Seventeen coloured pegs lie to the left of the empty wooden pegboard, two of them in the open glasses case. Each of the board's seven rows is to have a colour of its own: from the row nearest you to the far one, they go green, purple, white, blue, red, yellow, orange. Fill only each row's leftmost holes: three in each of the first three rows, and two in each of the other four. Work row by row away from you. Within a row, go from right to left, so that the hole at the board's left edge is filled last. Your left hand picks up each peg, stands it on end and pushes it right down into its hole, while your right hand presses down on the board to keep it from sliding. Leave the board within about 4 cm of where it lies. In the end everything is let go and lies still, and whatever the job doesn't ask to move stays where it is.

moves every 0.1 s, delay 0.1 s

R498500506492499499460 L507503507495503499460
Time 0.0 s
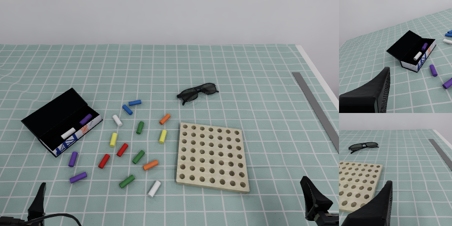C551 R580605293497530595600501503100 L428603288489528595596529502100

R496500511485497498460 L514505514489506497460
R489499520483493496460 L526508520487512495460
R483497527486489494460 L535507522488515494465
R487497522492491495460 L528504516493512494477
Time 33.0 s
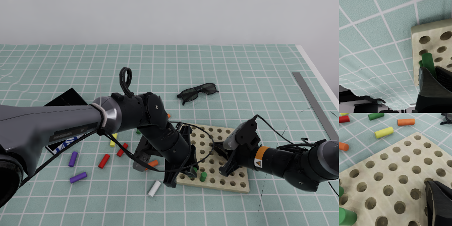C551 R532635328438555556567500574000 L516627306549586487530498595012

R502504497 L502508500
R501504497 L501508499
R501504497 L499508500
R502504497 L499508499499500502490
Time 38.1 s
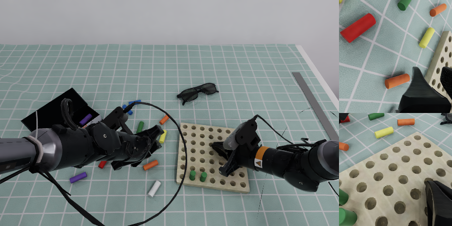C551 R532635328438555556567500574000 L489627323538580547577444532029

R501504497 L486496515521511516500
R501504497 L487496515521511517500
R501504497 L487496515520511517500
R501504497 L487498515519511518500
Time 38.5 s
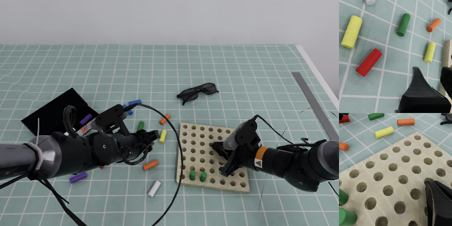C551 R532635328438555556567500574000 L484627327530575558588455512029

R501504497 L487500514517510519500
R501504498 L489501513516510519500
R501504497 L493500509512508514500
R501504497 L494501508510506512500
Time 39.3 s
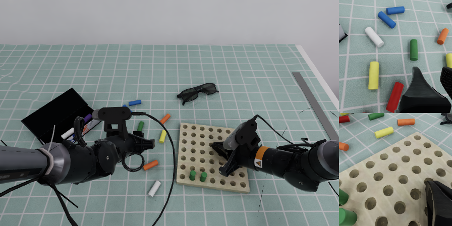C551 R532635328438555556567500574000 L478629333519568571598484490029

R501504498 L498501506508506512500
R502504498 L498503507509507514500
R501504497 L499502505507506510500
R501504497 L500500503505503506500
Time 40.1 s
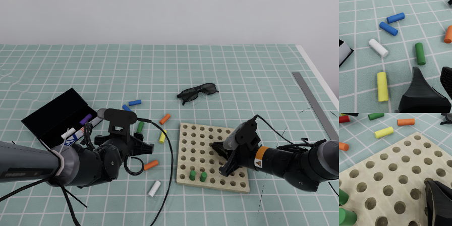C551 R532635328438555556567500574000 L477630334515565574598498482029

R501504497 L501498501
R501504497
R501504497
R501504497
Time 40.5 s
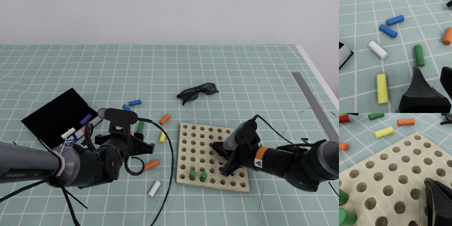C551 R532635328438555556567500574000 L477630335515564575598499482029

R501504497
R501504497 L502505510
R501504497 L504510520500499500500
R501504497 L505514526500498500500
R502504497 L505514528
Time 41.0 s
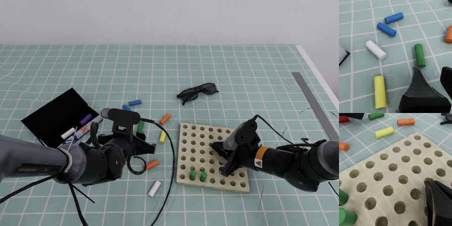C551 R532635328438555556567500574000 L478634338514565575598500481029

R501504497 L503513522500498500500
R501504498 L501512517
R501504497 L500506511
R501504497 L499500508
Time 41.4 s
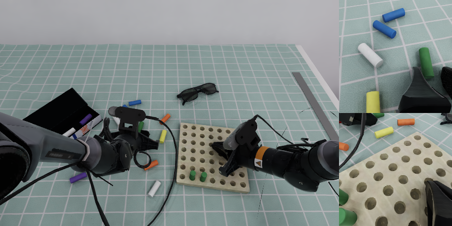C551 R532635328438555556567500574000 L479638343513566575598501482029

R501504498 L499499505
R501504498 L499499505
R501504497 L499499504499499499470
R501504497 L499499504499499499470
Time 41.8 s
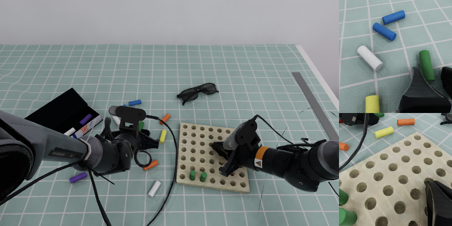C551 R532635328438555556567500574000 L479638343513565575598501483016

R501504497 L499500503499499499484
R502504498 L499500501499500499489
R501504498 L500500500500500500489
R501504497 L500500500500500500489
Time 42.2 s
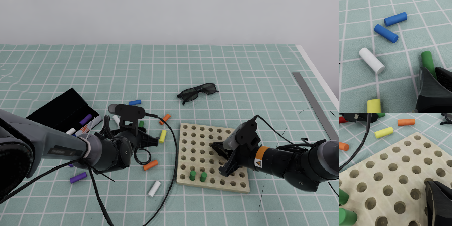C551 R532635328438555556567500574000 L479638344512565575599501483011

R502504497 L501493497499499496490
R501504497 L501486495498497493490
R501504498 L503483491495495487490
R502504497 L505483489493492483490
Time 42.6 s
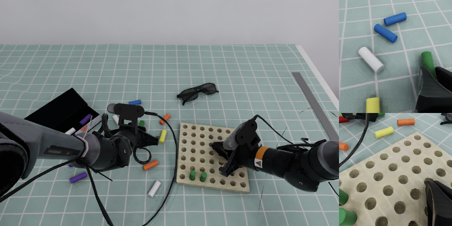C551 R532635328438555556567500574000 L480635343515566573599494485011

R502504497 L506486486490490480490
R501504497 L507488485488490480490
R501504498 L508489484487490480490
R501504498 L509490484487491480490
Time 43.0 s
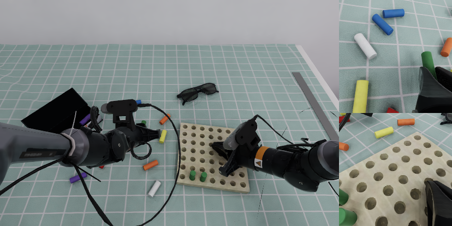C551 R532635328438555556567500574000 L482632339522571567596472498011

R502504497 L511489484486490481490
R502504497 L511488484486490482490
R501504498 L512487484486491483490
R501504497 L513486485486490482490
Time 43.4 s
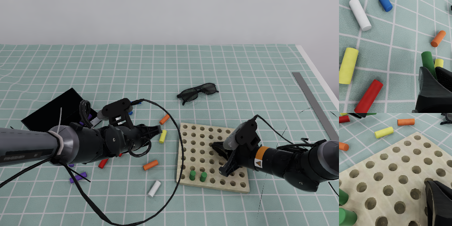C551 R532635328438555556567500574000 L486630333530576557588455514011

R501504497 L514486485485489482490
R501504497 L514487485484489483490
R501504497 L514487484483489484490
R501504498 L514487484482488484490
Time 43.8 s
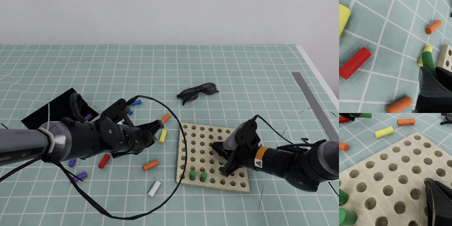C551 R532635328438555556567500574000 L490627328538580547576444534011

R501504497 L514487484482489486490
R502504497 L514487484482490488490
R502504497 L514488483481490489490
R501504497 L514488483481490490490
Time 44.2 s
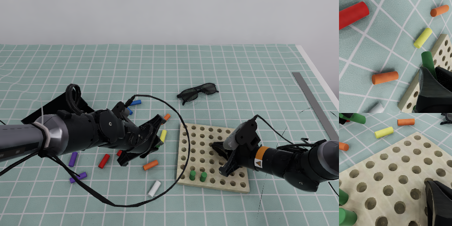C551 R532635328438555556567500574000 L495625323544583534562444555011

R501504497 L514489482480490491490
R502504497 L515489482480490492490
R502504497 L514490482479491493490
R501504498 L514492482479491495490
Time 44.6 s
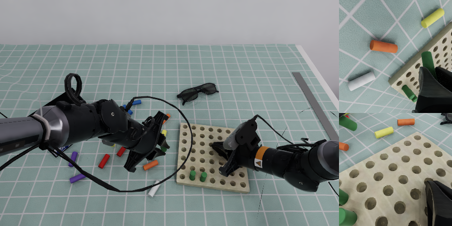C551 R532635328438555556567500574000 L499622318549585521549453574011

R501504497 L515495481478491497490
R501504497 L514497481477491498490
R501504497 L514499480476492499490
R502504498 L514499480476492500490
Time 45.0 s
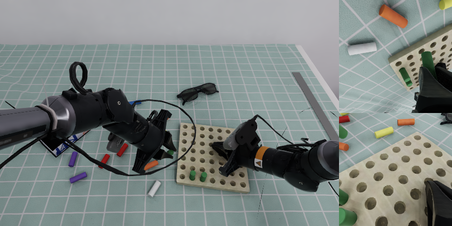C551 R532635328438555556567500574000 L503620314551586506538471588011

R501504498 L514502481476492502490
R501504497 L513504483476492504490
R502504498 L508504487484495503490
R501504497 L504502491492498502490
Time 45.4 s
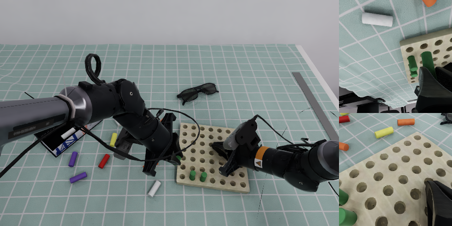C551 R532635328438555556567500574000 L507621310549586490529495596011

R501504497 L503501494
R501504498 L503501495
R501504497 L505505495
R501504497 L506508494
